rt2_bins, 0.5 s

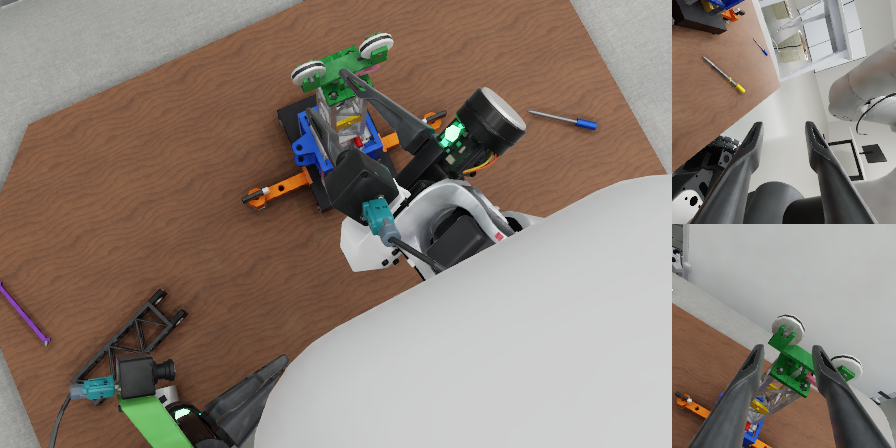R 310 -34 285, 96 20 -19, 26 -85 47, 33. L 170 90 150, 29 -95 -13, -33 -23 92, 29. Camera 151 45 817, 15 -8 -99, -45 -89 0

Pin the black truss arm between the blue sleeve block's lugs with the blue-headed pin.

0 123 127 129 128 128 128 44 128 128 128 128 128 128 75
